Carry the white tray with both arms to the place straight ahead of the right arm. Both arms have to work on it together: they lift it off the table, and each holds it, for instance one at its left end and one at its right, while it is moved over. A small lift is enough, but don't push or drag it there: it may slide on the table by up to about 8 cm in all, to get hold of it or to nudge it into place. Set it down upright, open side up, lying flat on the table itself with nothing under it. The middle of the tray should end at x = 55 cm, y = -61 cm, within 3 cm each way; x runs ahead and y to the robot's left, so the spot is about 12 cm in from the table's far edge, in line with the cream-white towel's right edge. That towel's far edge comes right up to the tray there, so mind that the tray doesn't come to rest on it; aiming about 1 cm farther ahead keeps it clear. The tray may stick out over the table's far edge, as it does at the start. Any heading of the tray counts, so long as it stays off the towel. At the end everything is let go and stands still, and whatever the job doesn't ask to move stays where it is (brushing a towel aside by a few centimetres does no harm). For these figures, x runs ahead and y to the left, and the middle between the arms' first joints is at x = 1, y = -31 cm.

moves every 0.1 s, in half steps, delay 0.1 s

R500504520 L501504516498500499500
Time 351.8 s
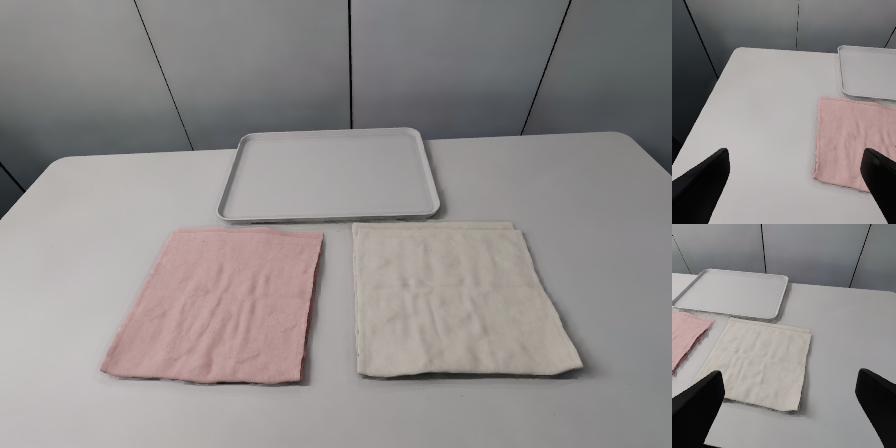C545 R558545280483548586598500519100 L411545281490552585599499513100

R500506540496500502500 L502508531497502498500
R501512566493502502500 L503516552494502495500
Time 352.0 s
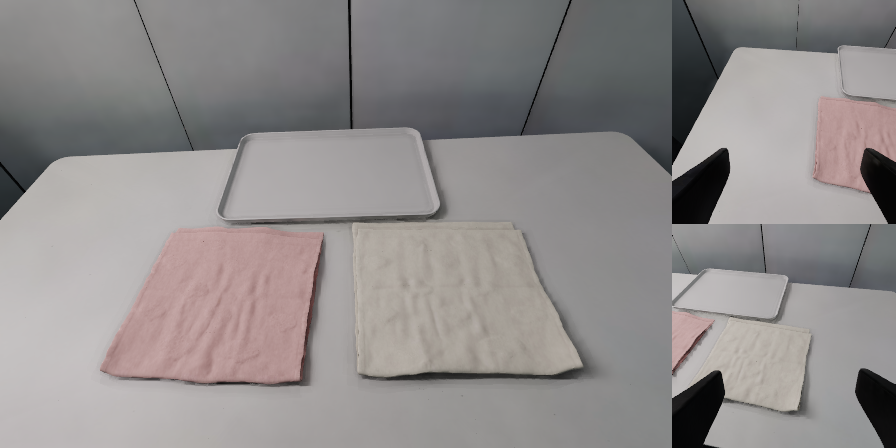C545 R559545281483548586598500519100 L411545281490553584599499513100

R501514583492502504500 L507522568490504493500
R498514576495500504500 L508520560493504492500
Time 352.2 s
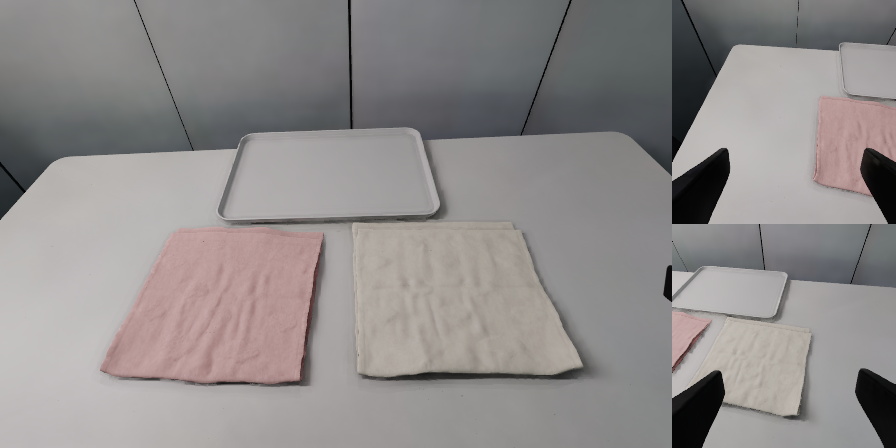C545 R559547286483551584598501519100 L410547285490555583599499512100

R500516577492502504490 L510522560492504491489
R502522581489502504490 L514528562488504489489
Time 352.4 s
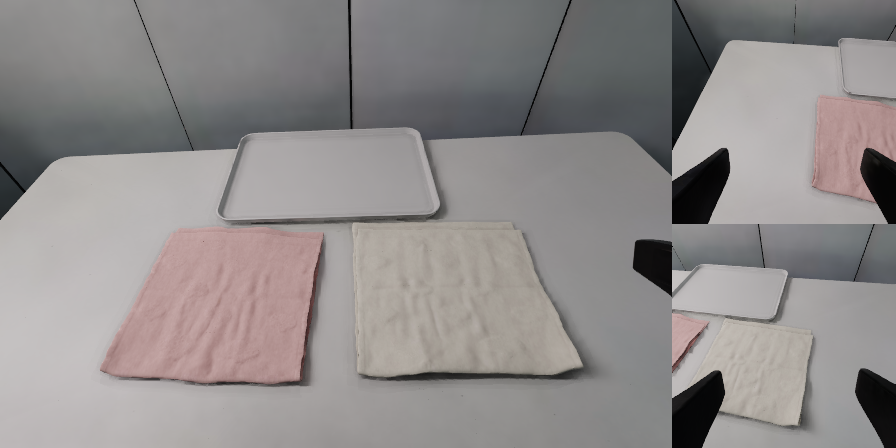C545 R558549293482553583598503519096 L411549291492558581599498511095

R500524580489502504494 L513530560487504490494
R501528583488502506489 L518534560487504488491
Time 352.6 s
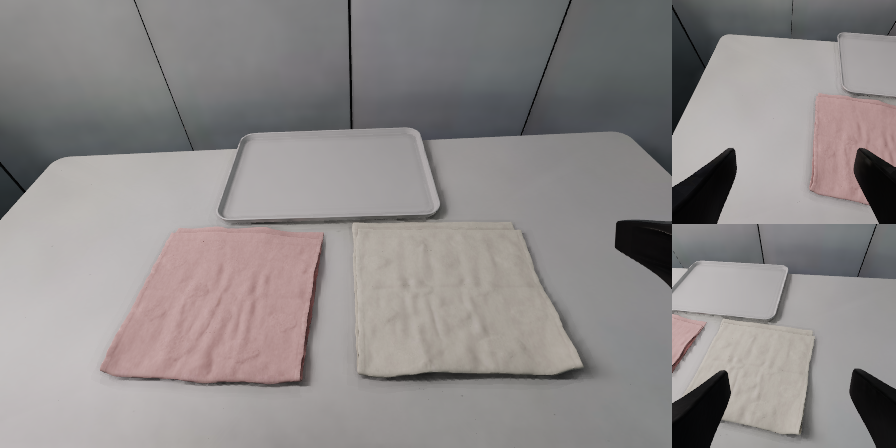C545 R558550298482556581598505519091 L411551295494561579599497510090

R500530584486502505490 L519536561484504485491
R497530578486502505495 L520536557484504485495
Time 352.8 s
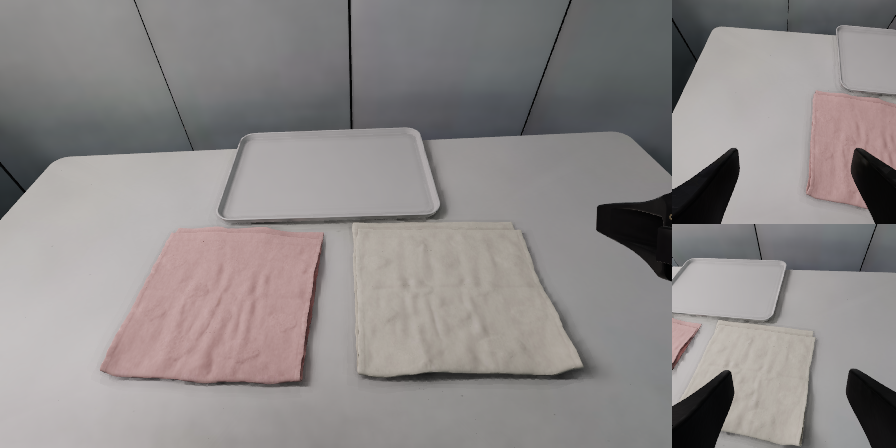C545 R558554306481561577598508518081 L413555300497566575599494509081

R498530580486504505488 L522538558484506488488
R494524585486504505489 L520536560484506488489
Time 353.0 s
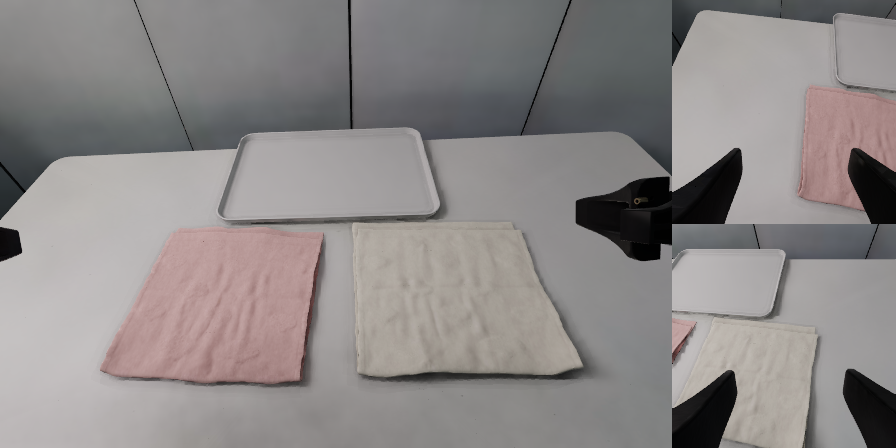C545 R558558311481565574598510516076 L415559304501570571599491508075

R494522582488502506494 L519530559486506489494
R490522584490502507488 L523526559488506489488
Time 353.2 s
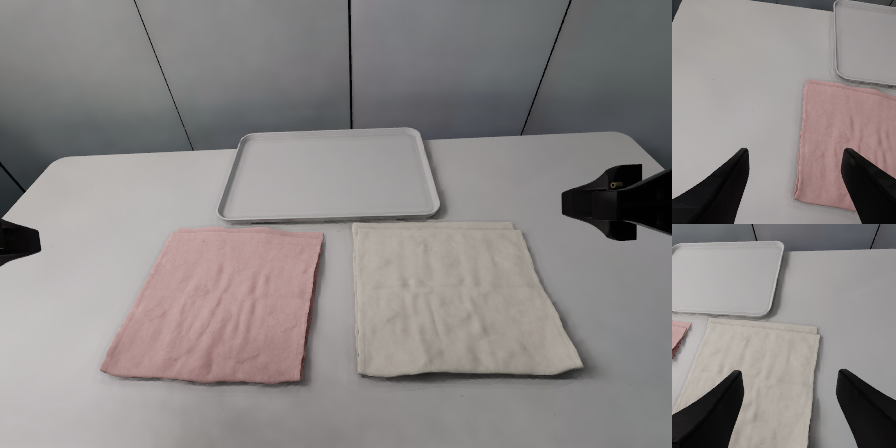C545 R557561317480569570598513515070 L416562308504575567599488507070

R488524586490502507489 L524526562488506489489
R488522583491504506494 L523526559488504489495
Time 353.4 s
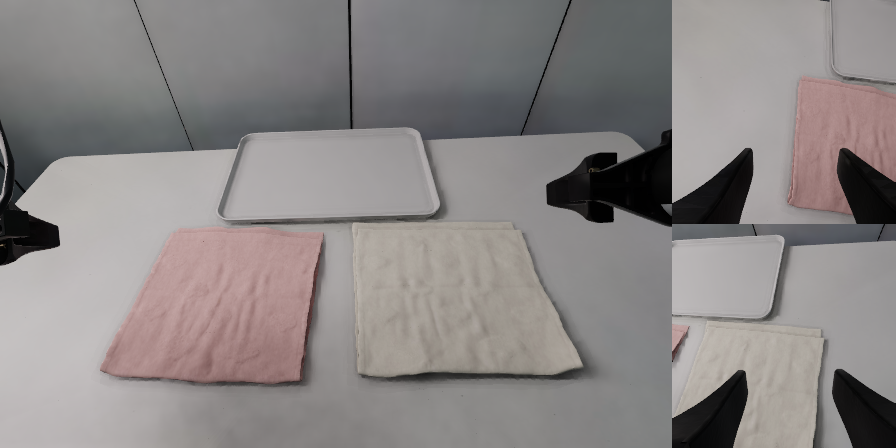C545 R556564323479571567598516514060 L417565313507577563599486507059

R486520586492504507489 L524526562490506490490
R483524587492504507490 L527526565493506490490
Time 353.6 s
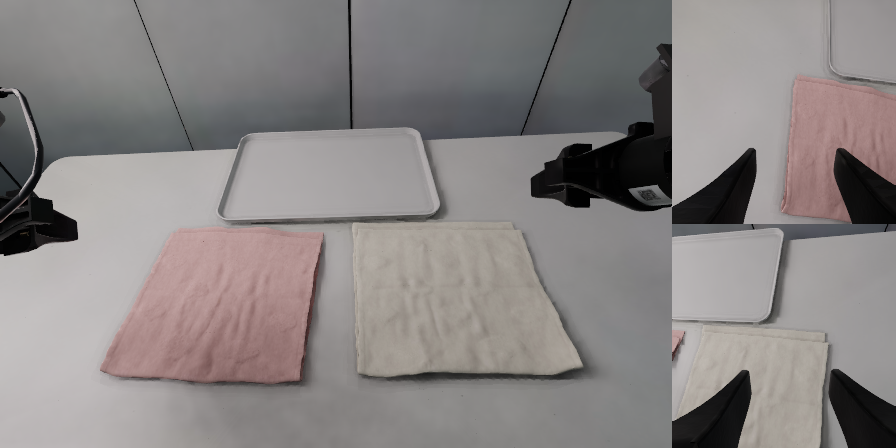C545 R555566327478573564598517513057 L419567316509579560599484506057

R482520584495504506495 L526524562493506490495
R481520586497504508491 L527522565496504489491
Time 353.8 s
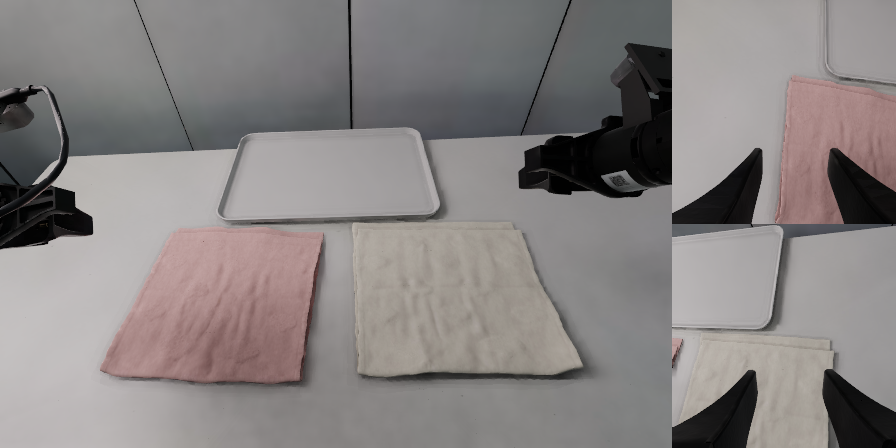C545 R554569334477575562597520511050 L421570320512581557598482505050

R480522587497504508492 L526522566496504489492
R480520585498504506500 L524520565497502490500
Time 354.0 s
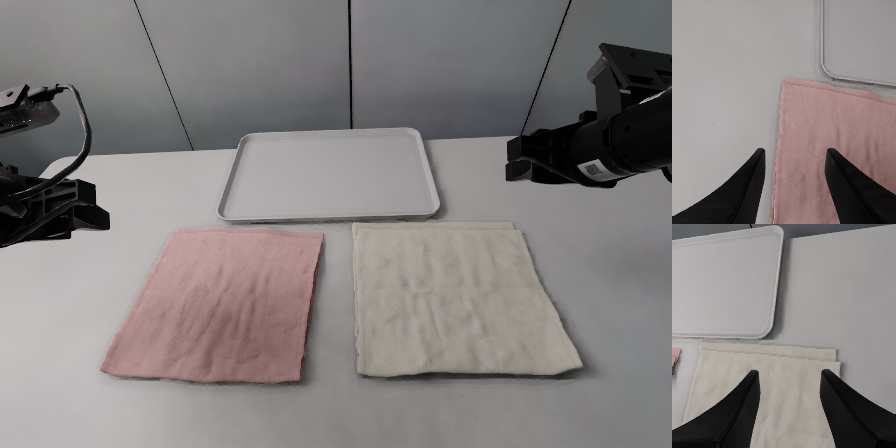C545 R552571341476576561597523510042 L423573326516582554598478504042

R480520585498504506494 L524520565499502492494
R477520588501504506494 L526522566499502492494
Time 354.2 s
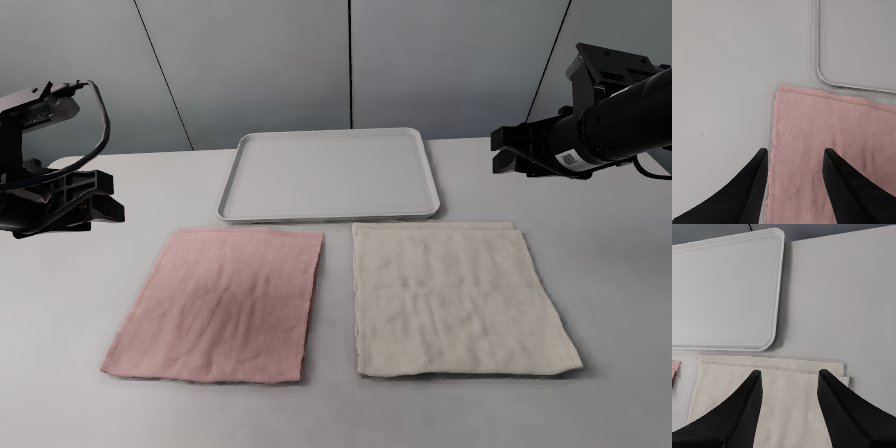C545 R550574347475576560597524509040 L425575331519583553597476503039

R478520583501506506500 L525522563499502492500
R478522583501506506500 L524522565500502493500
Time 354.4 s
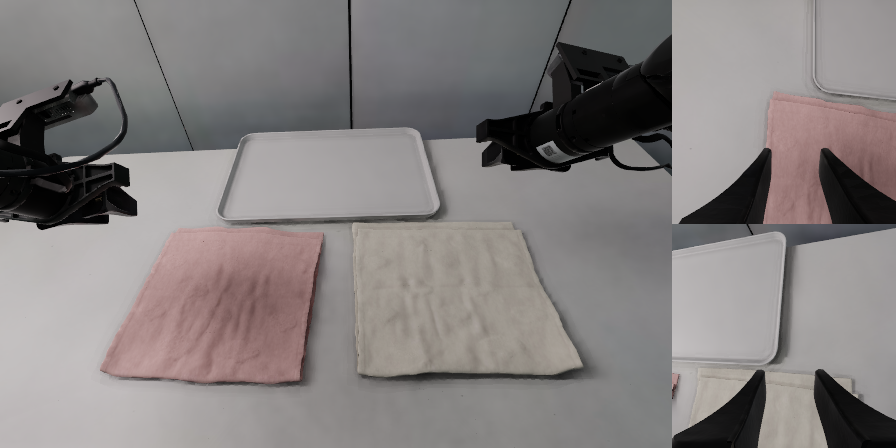C545 R548576354474576559596526507037 L427577336521583552596474503036

R477522585501506506500 L523522567500502493500
R478522583502506507500 L522522564500502493500
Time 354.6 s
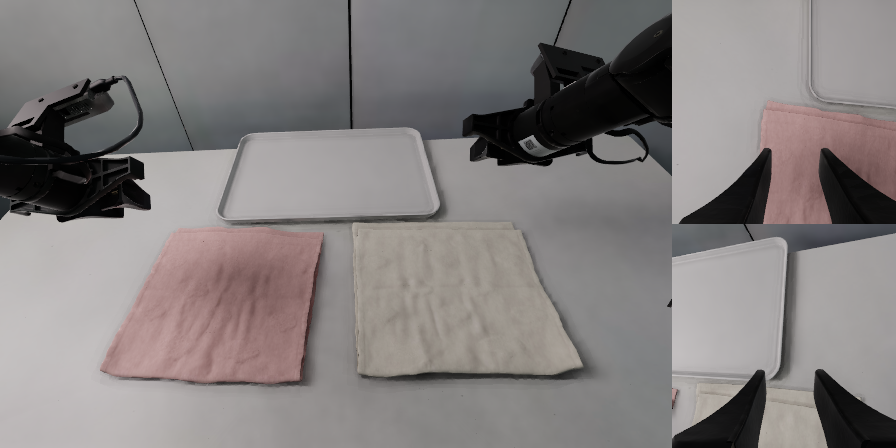C545 R547577358474576559596527507037 L428578339522583551596473502036

R478524583502506507500 L522524564500500493500
R477526585502506507500 L524526565500500493500
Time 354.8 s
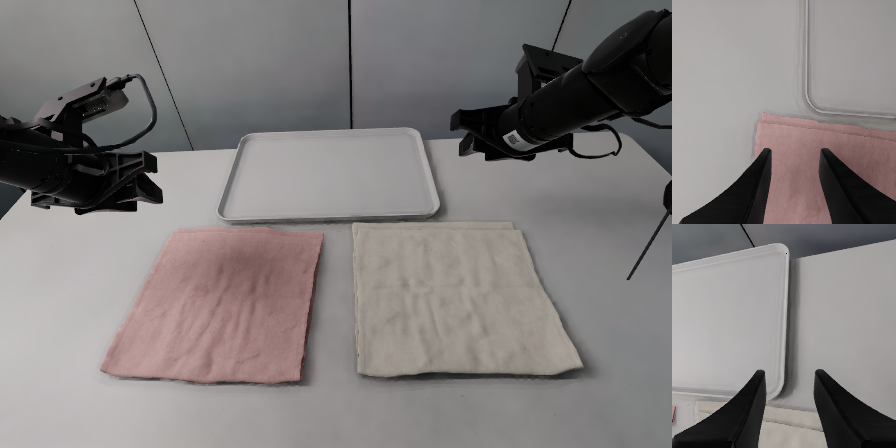C545 R544580366473576559595530505037 L430581346525583551595470502036

R479524582502504504500 L521526563500500493500
R479528582501506506500 L521528563500500493500
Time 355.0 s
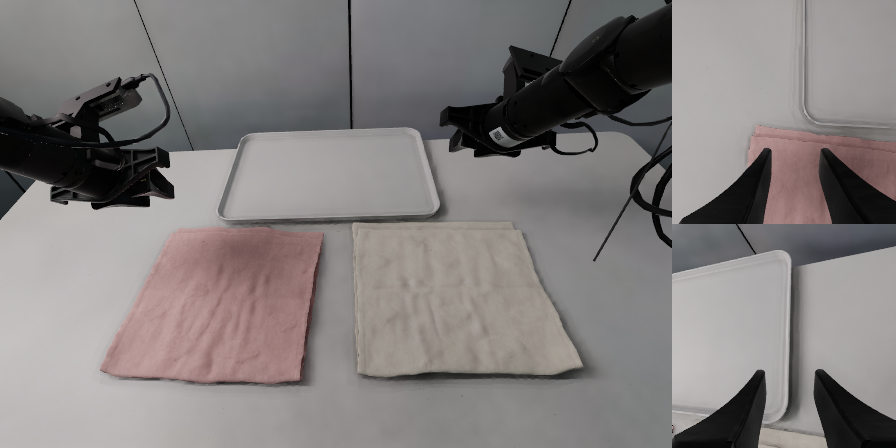C545 R542583372473576559595532503037 L431583351526582550595468502036

R479530582501504506500 L521530563500500493500
R480532575 L520530560
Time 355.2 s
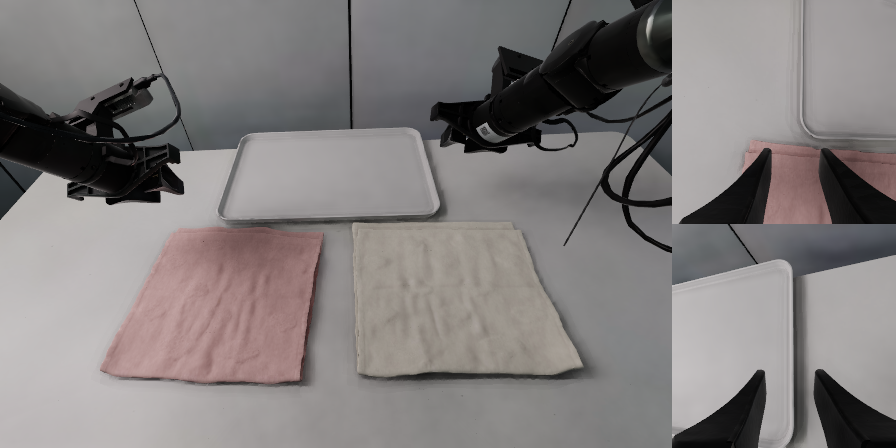C545 R541585379473575560594533501037 L433586355528582550594467502036

R479534569500502503500 L518530556501502496500
R479534562 L517530550
